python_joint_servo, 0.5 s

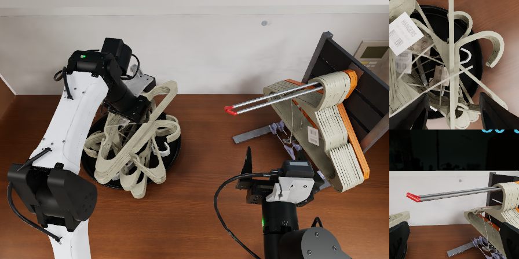R joints 55 37 30 22 58 -12, 244 -152 364, 99 -6 14, -6 -100 0, 95. L joints -8 121 133 -84 6 18, 452 166 233, 28 -16 -95, -46 -89 1, 53. Camera -7 -7 779, 60 2 -80, 1 -100 -1
right.servo_j([0.969, 0.652, 0.524, 0.388, 1.009, -0.217])
right.gripper.move(0.095)
left.servo_j([-0.144, 2.115, 2.314, -1.461, 0.107, 0.306])
left.gripper.move(0.053)

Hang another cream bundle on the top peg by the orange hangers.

left.servo_j([-0.130, 2.039, 2.004, -1.375, 0.056, 0.330])
left.gripper.move(0.052)
